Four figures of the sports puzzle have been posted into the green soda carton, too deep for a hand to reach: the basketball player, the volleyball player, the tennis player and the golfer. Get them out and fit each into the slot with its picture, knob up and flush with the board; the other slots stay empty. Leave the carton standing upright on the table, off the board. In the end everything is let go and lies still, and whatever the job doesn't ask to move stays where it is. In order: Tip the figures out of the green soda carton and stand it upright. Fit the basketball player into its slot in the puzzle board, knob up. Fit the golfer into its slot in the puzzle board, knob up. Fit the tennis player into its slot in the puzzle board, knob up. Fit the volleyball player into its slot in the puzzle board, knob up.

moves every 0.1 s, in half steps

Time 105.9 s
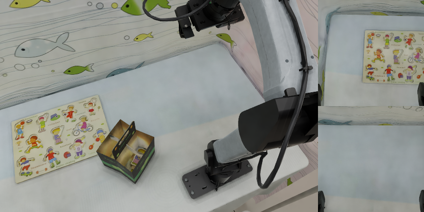C558 R524603369482589542591499541098 L400600312481589542592500540098

L516514502497498490460
L534526507495496481460
L573554511486490458460
L607576518478484440478
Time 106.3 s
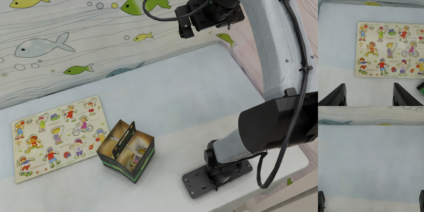C558 R524603369482589542591499541098 L404604312487591538591496541048

L631588517468474427490
L639588513461468425500
L644584505451460427500
L647580497441456430500
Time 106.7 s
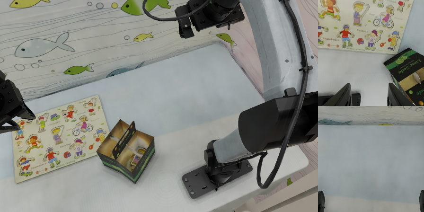C558 R524603369482589542591499541098 L424620314518597517582475552038

L648574489430452438500
L649568481420452445500
L641562475418452457500
L632556470417454465500
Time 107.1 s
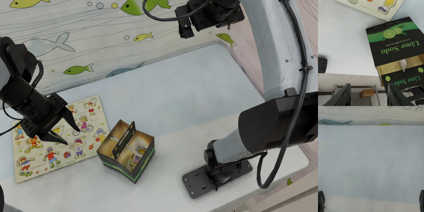C558 R524603369482589542591499541098 L448636312546587480562485577038

L603544472436462477500
L580536476456470485500
L553522486478478491500
L534512490488486493500
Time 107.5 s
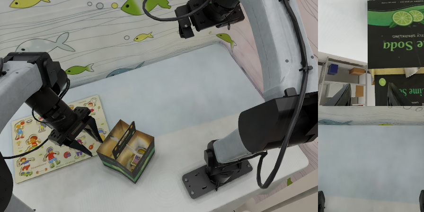C558 R524603369482589542591499541098 L459643308554578468553498585038

L521504495493490495500
L514498497495492496500
L511496500497494497500
L511494500
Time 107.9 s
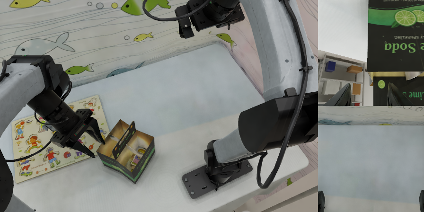C558 R524603369482589542591499541098 L460644307555577468550500587038

L511494500
L511494500
L508496501
L504496500
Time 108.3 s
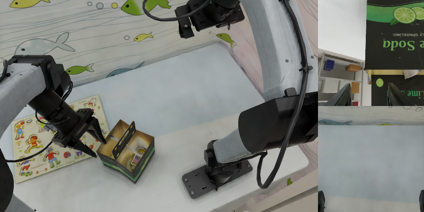C558 R524603369482589542591499541098 L461644308556576468549501587038

hold
hold
hold
L501502496
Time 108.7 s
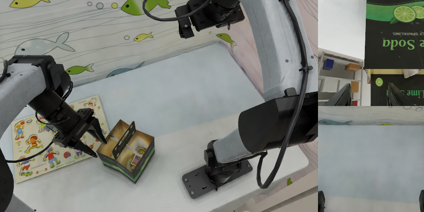C558 R524603369482589542591499541098 L462644307557576468549501587038

L503506493502504501500
L508510490
L511514487502504501500
L511516487
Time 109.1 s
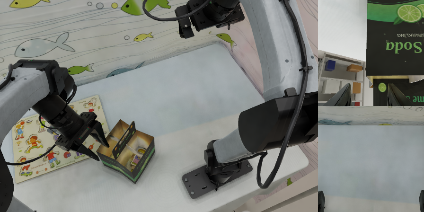C558 R524603369482589542591499541098 L463646306556576467550500586038

L513516490
L514518491
L514518491
L513514490
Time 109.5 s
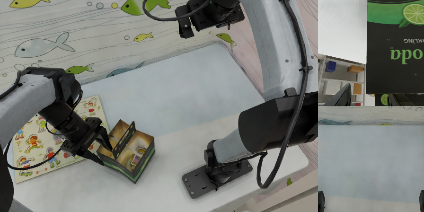C558 R524603369482589542591499541098 L466650304555576467551500586038

L509510493
L506504496
hold
hold
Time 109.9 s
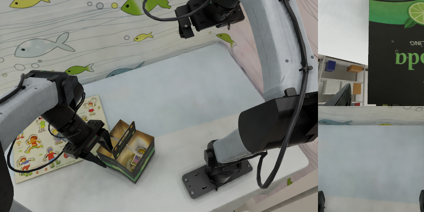C558 R524603369482589542591499541098 L467651303556576467551500586038

hold
hold
L499500502500500500462
L499500502500500500462
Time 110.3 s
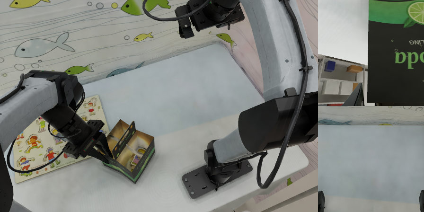C558 R524603369482589542591499541098 L467651303556576468550500586008

L499500502500500500486
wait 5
L498496499503502499498
L497490501507502498499
L498474506514502501498
L497458507522502504498
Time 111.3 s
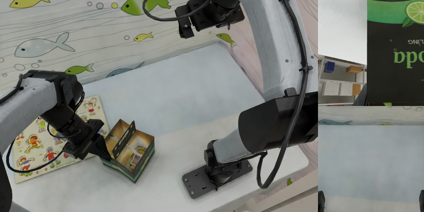C558 R524603369482589542591499541098 L467650303556577469550499586002

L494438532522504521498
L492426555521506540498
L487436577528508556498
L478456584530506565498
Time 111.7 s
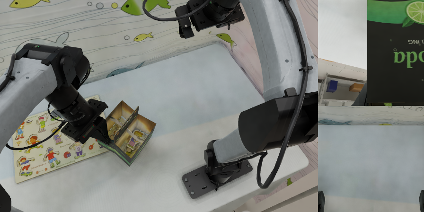C558 R524603369482589542591499541098 L467637311539589479557495582002

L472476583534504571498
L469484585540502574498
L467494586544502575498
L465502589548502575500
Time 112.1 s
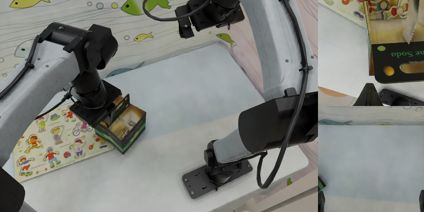C558 R524603369482589542591499541098 L468634322507600496562498578000

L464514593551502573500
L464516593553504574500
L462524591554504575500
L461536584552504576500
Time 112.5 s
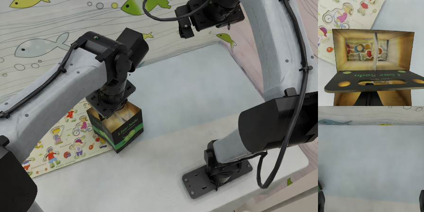C558 R524603369482589542591499541098 L468637336478594526567496574000

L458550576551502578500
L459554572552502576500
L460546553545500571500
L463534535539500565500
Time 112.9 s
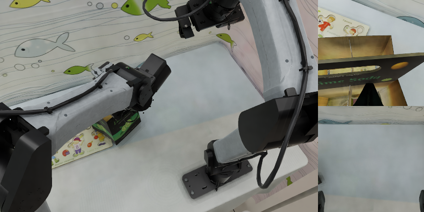C558 R524603369482589542591499541098 L469646346455573551571494570000

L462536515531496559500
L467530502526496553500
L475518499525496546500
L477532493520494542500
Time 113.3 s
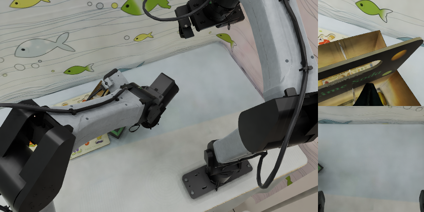C558 R524603369482589542591499541098 L468648347443555561572496570000

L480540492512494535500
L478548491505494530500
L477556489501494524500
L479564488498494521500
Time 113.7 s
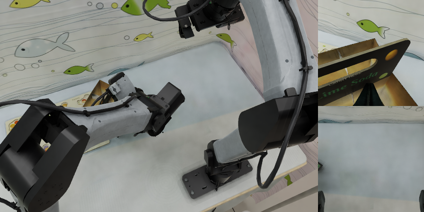C558 R524603369482589542591499541098 L468646348436538567572496570000

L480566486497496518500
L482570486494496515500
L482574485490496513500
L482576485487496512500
